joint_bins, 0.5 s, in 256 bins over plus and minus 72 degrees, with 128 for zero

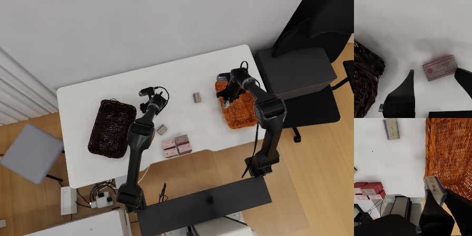R joints 3 112 -74 8 63 0, 336 -260 185, -15 11 -98, -8 -99 -10, 25. L joints -29 144 -99 30 42 -60, 460 125 47, 26 21 -94, 15 -97 -17, 78. Camera -56 113 1428, 28 -8 -96, -26 -97 0

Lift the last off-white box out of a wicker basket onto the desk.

138 169 101 163 135 84 0 137 129 117 100 142 221 157
